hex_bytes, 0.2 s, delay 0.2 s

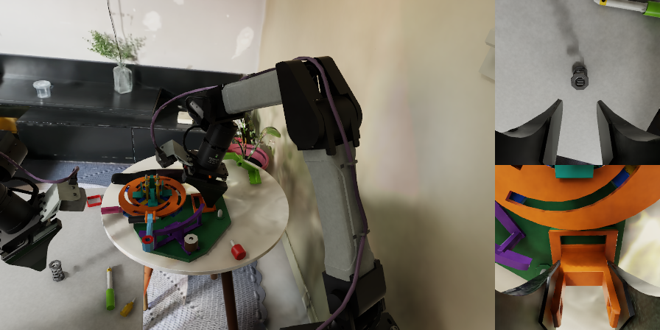R -40 522 649, -33 94 -8, -26 0 97, 46. L -329 535 448, 43 87 24, 47 1 -88, 38. Camera 560, 6 55 83, 99 -11 0

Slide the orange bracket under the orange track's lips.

83F80280D800800800FD78008008008008008008E7
